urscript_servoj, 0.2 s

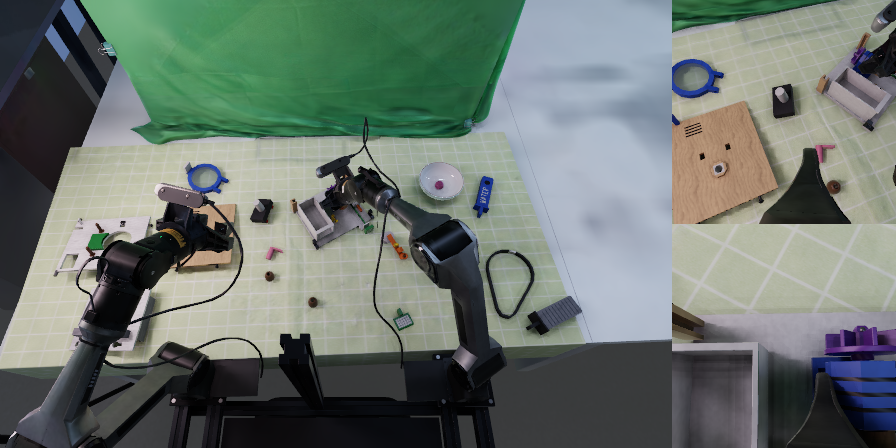R joints 30 124 -91 -4 25 1, 452 -13 44, 42 27 -86, 52 -85 -1, 40. L joints -21 47 -57 3 56 -3, 227 222 284, 68 -24 -70, -30 -95 3, 49. Camera -136 -10 934, 49 0 -87, 1 -100 0
servoj([0.5249, 2.1689, -1.5853, -0.0719, 0.4385, 0.0245]) # right
rq_move(152) # right
servoj([-0.3623, 0.8173, -0.9883, 0.0447, 0.9785, -0.0550]) # left
rq_move(129) # left

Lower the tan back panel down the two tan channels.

servoj([0.5215, 2.1673, -1.5829, -0.0674, 0.4367, 0.0195]) # right
rq_move(121) # right
rq_move(131) # left
